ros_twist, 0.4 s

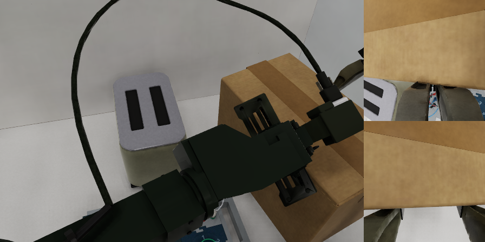R 278 -358 345, 17 56 -81, 91 22 34, 68. L 232 -183 342, 49 -36 -80, -87 -22 -43, 0. Camera -17 25 747, 64 -15 -75, -23 -97 0

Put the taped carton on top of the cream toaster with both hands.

right_twist: {linear: {x: 0.124, y: 0.130, z: 0.101}, angular: {x: 0.00, y: 0.00, z: -0.09}}
right_gripper: {position: 0.068}
left_twist: {linear: {x: 0.141, y: 0.124, z: 0.096}, angular: {x: 0.00, y: -0.01, z: -0.12}}
left_gripper: {position: 0.000}
